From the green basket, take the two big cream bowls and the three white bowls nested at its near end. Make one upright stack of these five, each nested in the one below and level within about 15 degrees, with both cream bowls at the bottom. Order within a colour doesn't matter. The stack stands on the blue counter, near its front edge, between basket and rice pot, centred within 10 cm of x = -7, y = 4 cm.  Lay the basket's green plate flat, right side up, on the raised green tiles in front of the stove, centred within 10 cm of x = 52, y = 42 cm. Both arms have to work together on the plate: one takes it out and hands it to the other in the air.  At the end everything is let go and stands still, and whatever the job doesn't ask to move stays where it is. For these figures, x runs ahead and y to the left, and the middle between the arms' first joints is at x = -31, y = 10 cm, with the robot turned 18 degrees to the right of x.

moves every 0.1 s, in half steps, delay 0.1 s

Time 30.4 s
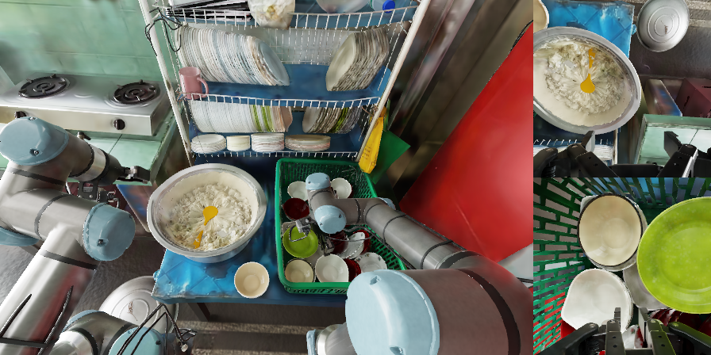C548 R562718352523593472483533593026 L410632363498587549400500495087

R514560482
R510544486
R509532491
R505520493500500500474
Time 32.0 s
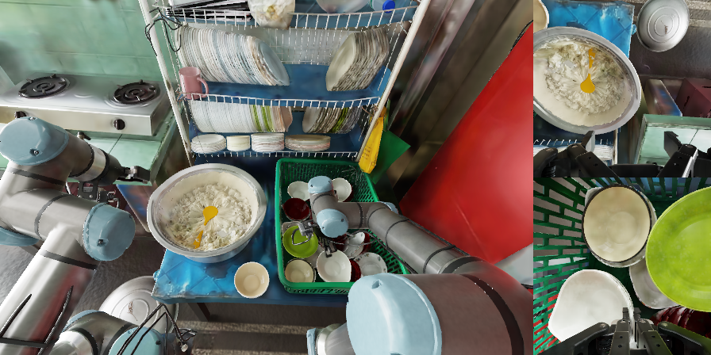C548 R564716350524593471483533593007 L410632363498587549400500495087

R469336527
R463334523
R459336522
R466376515
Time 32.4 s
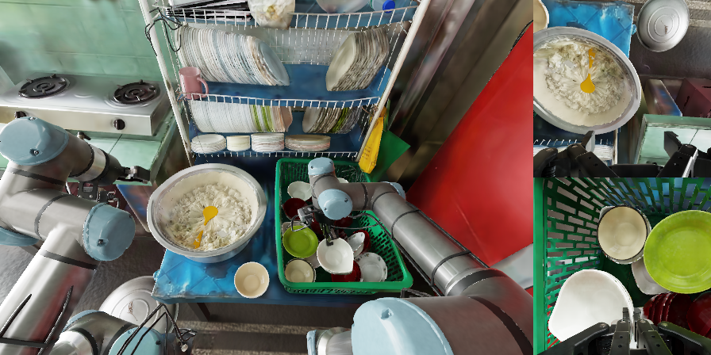C548 R561698353524593471483533593007 L410632363498587549400500495087

R475416510
R485450506
R492472503
R496484503
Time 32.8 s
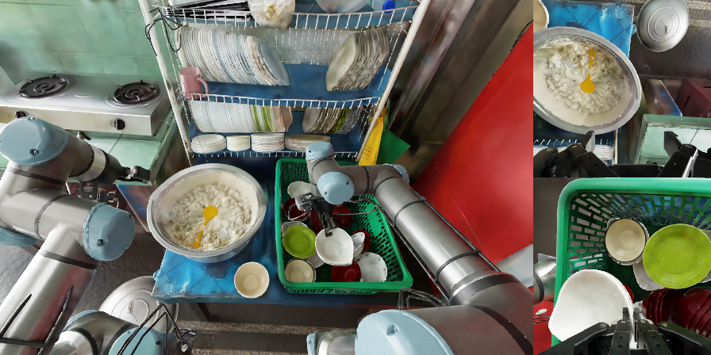C548 R558687354524593471483533593007 L410632363498587549400500495087

R498490500
R498494500
hold
hold
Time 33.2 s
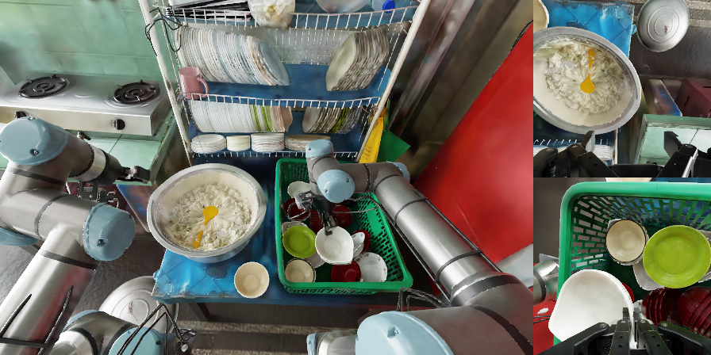C548 R558685354524593471483533593006 L410632363498587549400500495087

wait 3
R479484491498480498493
R457466482496462499493
R425456468492438497493
R397450458490420497493
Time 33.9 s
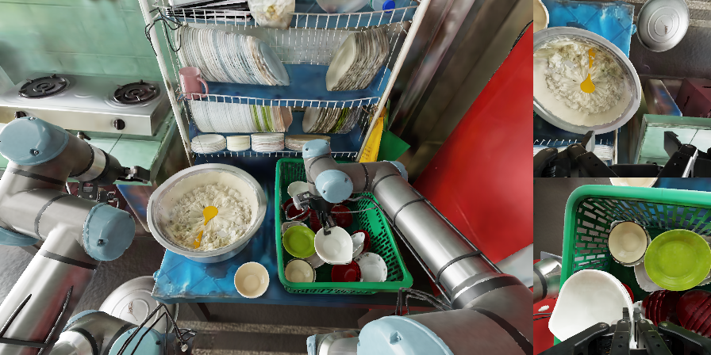C548 R555683353526593472477534591006 L410632363498587549400500495087

R376458449488408498493
R361468443486402498493
R350478440485398496493
R344486437485398496493
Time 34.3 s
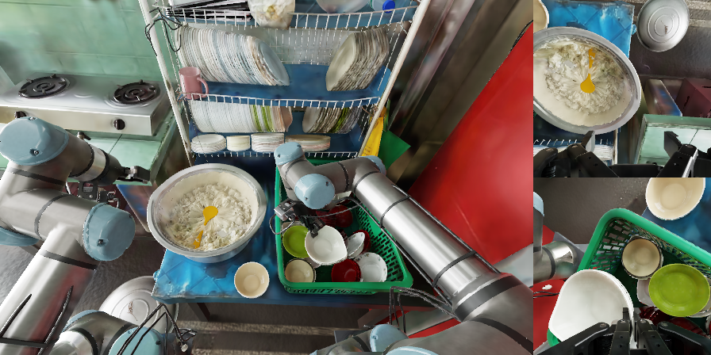C548 R542678348535591479447538576006 L410632363498587549400500495087

R342492435485396496493
R340494436485396496493
R337496434485396496494
R338496436485396496493
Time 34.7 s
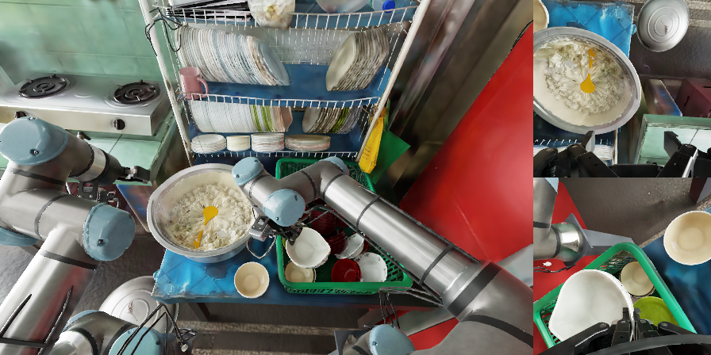C548 R523677341543590491421542545006 L410632363498587549400500495087

R336496436485396496493
R336496436485396496493
R335508434485396496493
R335520434485396496493
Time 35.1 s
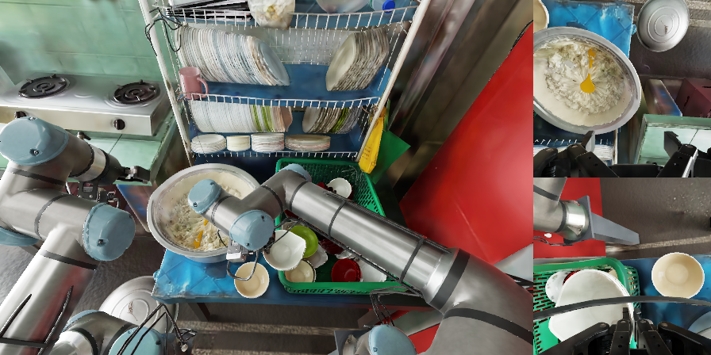C548 R503676333545589505411545505006 L410632363498587549400500495087

R365570446488414498493
R395616458490434497494
R434660473494458499493
R463690483496476499494
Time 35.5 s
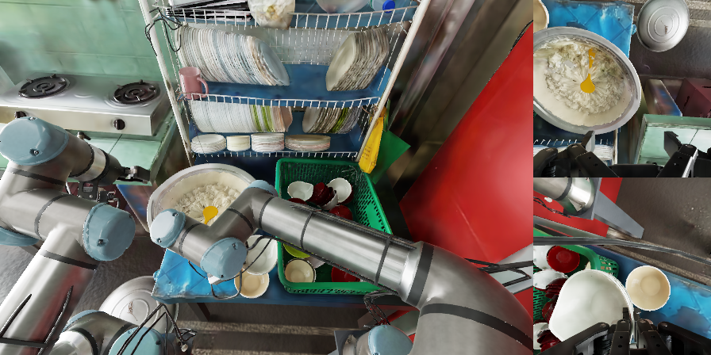C548 R486683326542589517416545470006 L410632363498587549400500495087

R482692490498488498494
R493684495500494498494
R500636498
R502592498
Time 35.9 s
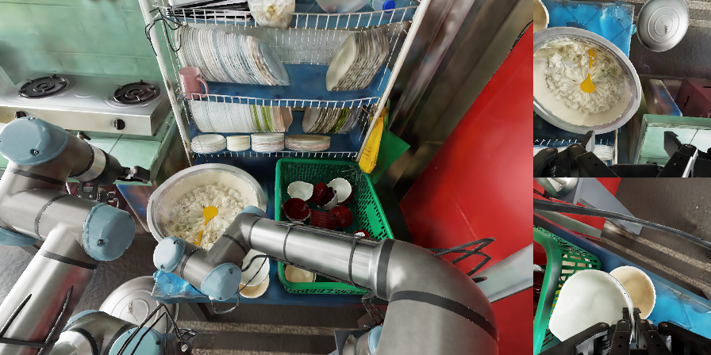C548 R482705325541589519418545464006 L410632363498587549400500495087

R502552500
R502528500
R502514500
R502508500
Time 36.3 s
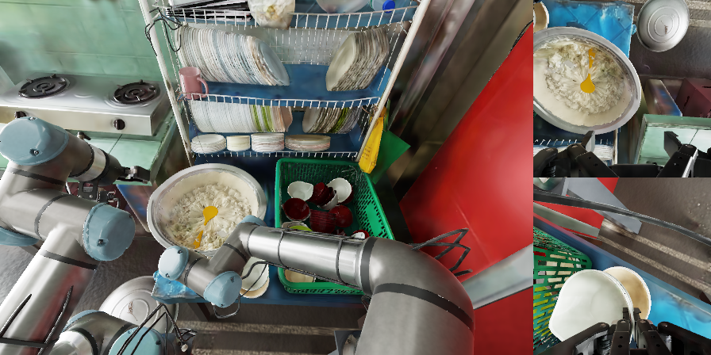C548 R482713325541589519419545464006 L410632363498587549400500495087

R502504500
hold
hold
hold
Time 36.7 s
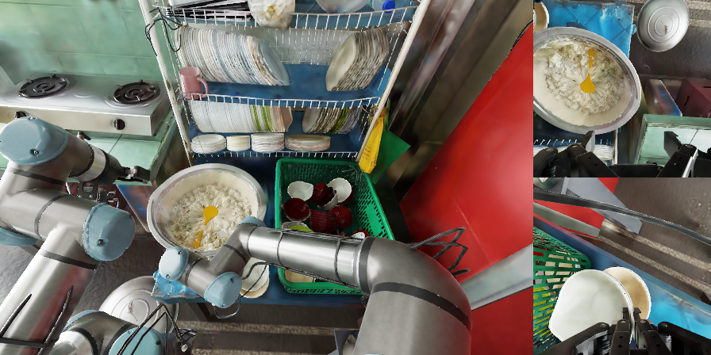C548 R483714325541589519419546463006 L410632363498587549400500495087

hold
R500518498
R500536498
R500548498
R500554498
R500550498
R500544498
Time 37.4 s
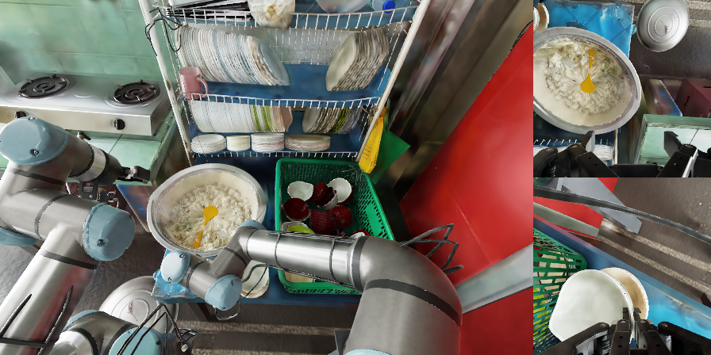C548 R483719325542589519419546463006 L410632363498587549400500495087

R500534500
R500524500
R500514500498500500521
R500506500498500500521
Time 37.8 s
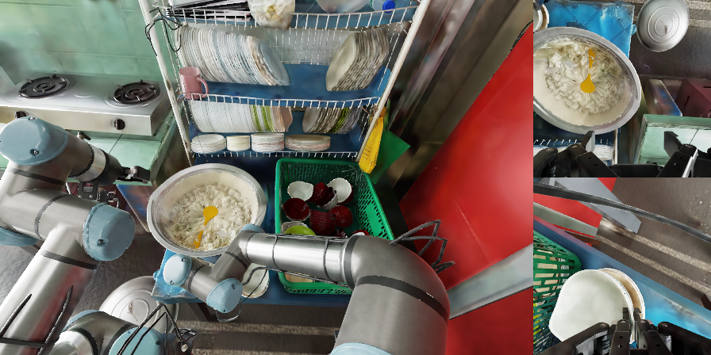C548 R483723325542589519419546463006 L410632363498587549400500495087

R498500498498500500521
R498498498500500500521
R487472494500500500509
R474446489
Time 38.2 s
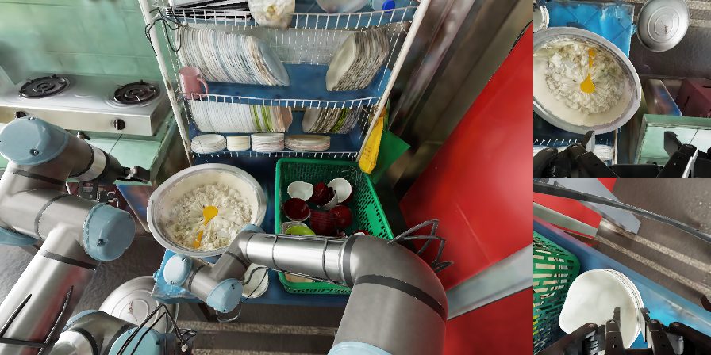C548 R483723324542589519419546463027 L410632363498587549400500495087

R468412486
R464384487
R475350491495496505500
R486324498491490507500
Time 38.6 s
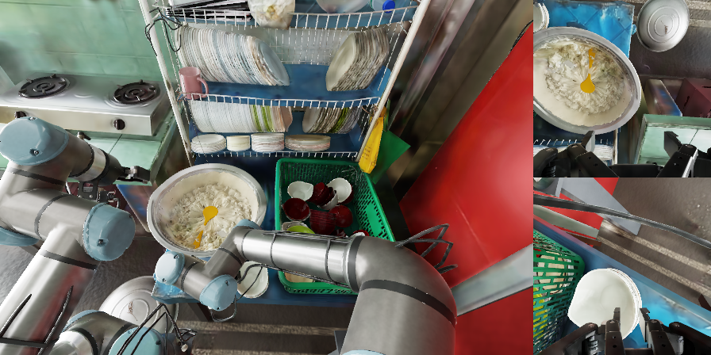C548 R480715323542589519419546462027 L410632363498587549400500495087

R510312517476476515500
R531310536465464523500
R566344569456454528500
R596378596450448531500
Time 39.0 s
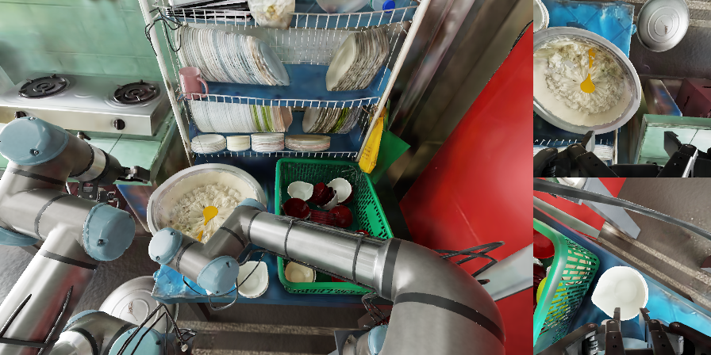C548 R480694325536592514421538452027 L410632363498587549400500495087

R620420619448446534500
R636452632450446533500
R645476639450446531500
R649488643452448531500
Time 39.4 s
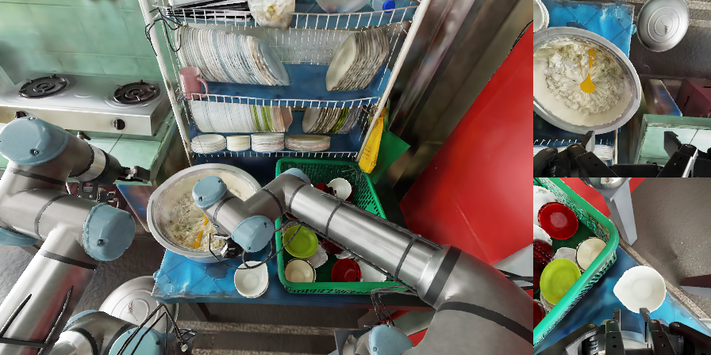C548 R493683338522597499430515430027 L410632363498587549400500495087

R651494644452448531500
R651496644452448531500
R652494648452448533500
R652496648450450531500
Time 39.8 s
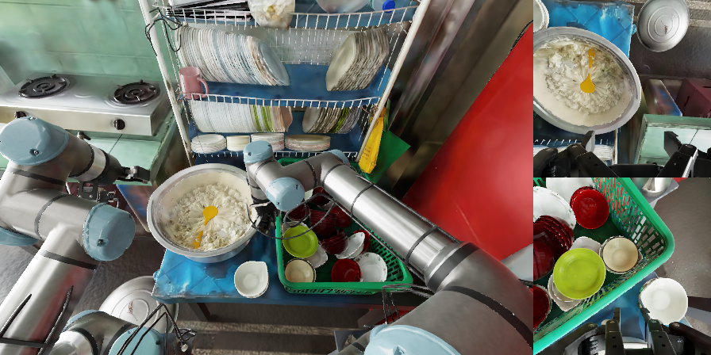C548 R511682356512598483447492416027 L410632363498587549400500495087

R650504649448448534500
R650512649448446534500
R628550638444444534500
R607586626442440536500
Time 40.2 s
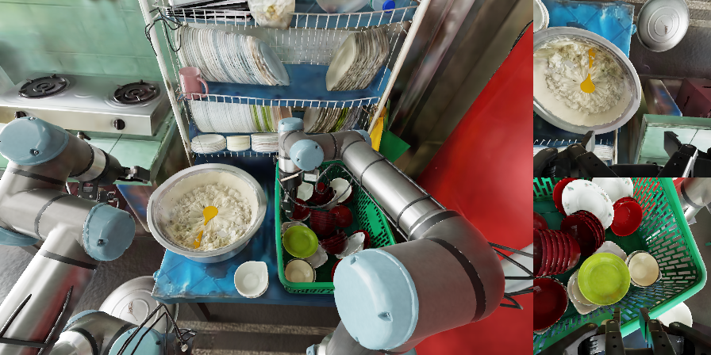C548 R526682371507594466466470411027 L410632363498587549400500495087

R568630599446444534500
R539664575450450531500
R519674548463464523500
R506672529474476516500
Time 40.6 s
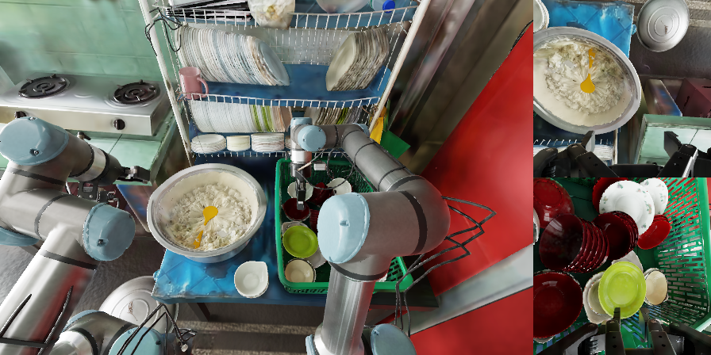C548 R538696386505583445496445417027 L410632363498587549400500495087

R502628516485486510500
R501586508493492505500
R500550502
R500524500
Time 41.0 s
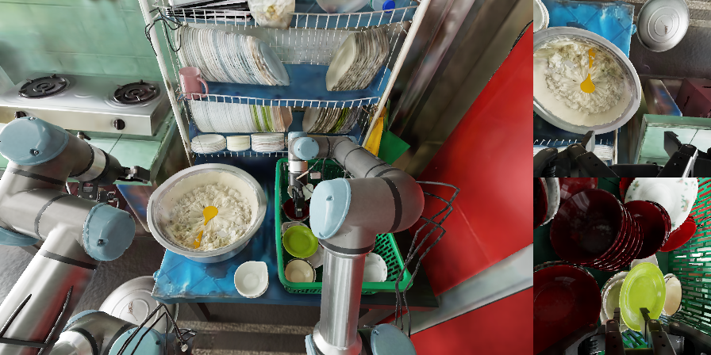C548 R539713389505579438505438422027 L410632363498587549400500495087

R500512500
R500504500
hold
hold
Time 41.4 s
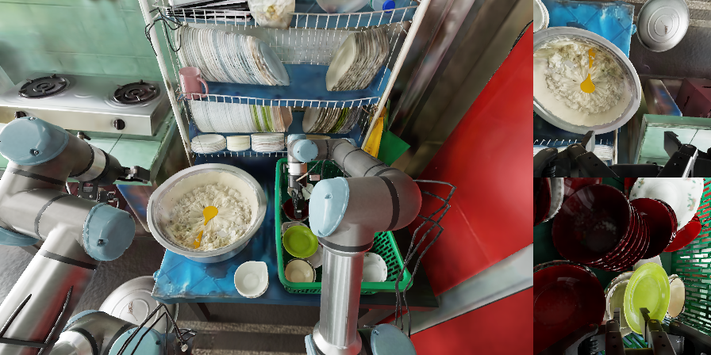C548 R539715389505578438506438422027 L410632363498587549400500495087

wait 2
R503520490
R505540479496500501500
R506552469
R505558465
R505556463
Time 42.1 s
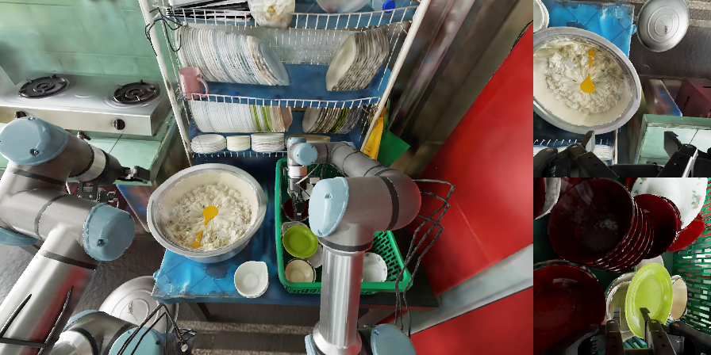C548 R539719387505578437506437423027 L410632363498587549400500495087

R505552461
R505544461
R504536459
R503526463
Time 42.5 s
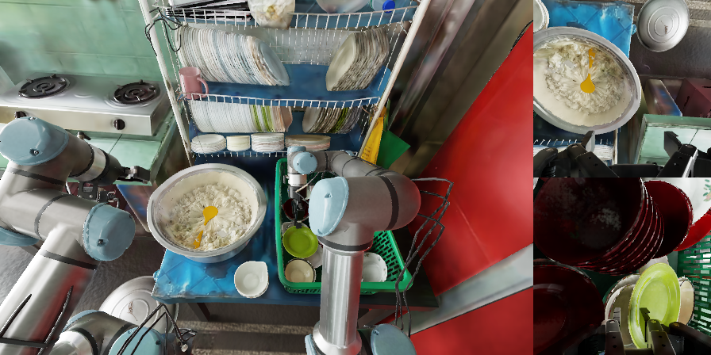C548 R540725382505577436506436423027 L410632363498587549400500495087

R503518465498500498500
R502506471492500499500
R503496475486502498500
R501482480475502497500
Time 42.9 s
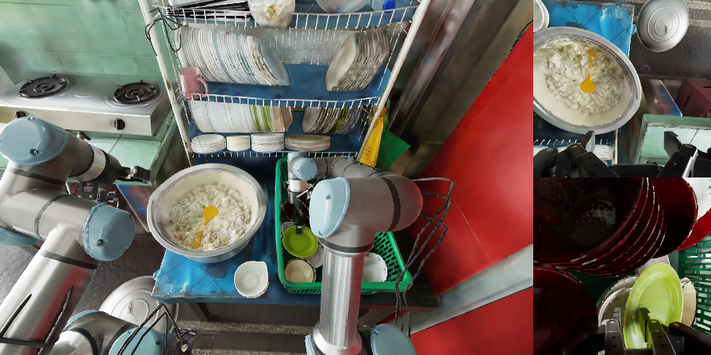C548 R540728378505576435506435424027 L410632363498587549400500495087

R502472484465502497500
R500460488461500497473
R501452490459500496473
R501448496465500497473
